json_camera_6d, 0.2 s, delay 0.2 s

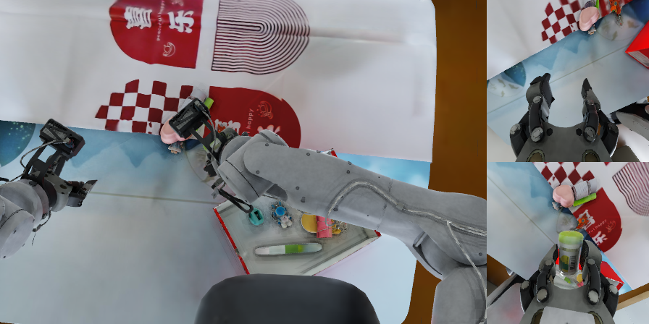R -44 -21 1150, -28 -12 95, 73 -67 13, 43. L -308 26 1112, 25 -26 93, 86 49 -9, 54. Camera 1287, 0 -19 -98
{"right": {"position": [-0.044, -0.021, 1.150], "rotation": [-0.625, -0.733, -0.270, 0.731, -0.671, 0.129], "gripper": 0.043}, "left": {"position": [-0.308, 0.026, 1.112], "rotation": [0.438, -0.830, -0.345, 0.864, 0.495, -0.095], "gripper": 0.054}}

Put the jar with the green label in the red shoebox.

{"right": {"position": [0.041, 0.035, 1.106], "rotation": [-0.498, -0.829, -0.253, 0.838, -0.536, 0.107], "gripper": 0.000}, "left": {"position": [-0.308, 0.026, 1.112], "rotation": [0.438, -0.830, -0.345, 0.864, 0.495, -0.095], "gripper": 0.054}}
